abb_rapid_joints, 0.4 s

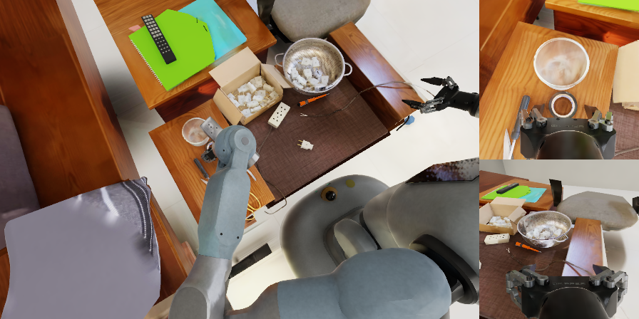R joints -110 78 72 137 17 -33 -40, 302 -326 185, 79 22 -57, 27 -96 0, 104. L joints 16 -27 26 -108 -128 29 -70, 484 321 102, 37 9 -93, 26 -97 1, 76. Camera 214 375 959, 21 -12 -97, -51 -86 0
T_ROB_R: MoveAbsJ [-109.7,78.4,72.1,136.6,16.9,-32.9,-39.9], vmax, fine, tool0;
T_ROB_R: g_MoveTo 103.6;
T_ROB_L: MoveAbsJ [16.3,-27.0,26.1,-108.2,-127.6,29.4,-70.3], vmax, fine, tool0;
T_ROB_L: g_MoveTo 76.1;

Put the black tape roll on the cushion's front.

T_ROB_L: MoveAbsJ [13.5,-26.6,29.3,-107.6,-128.4,28.6,-69.6], vmax, fine, tool0;
T_ROB_L: g_MoveTo 24.6;
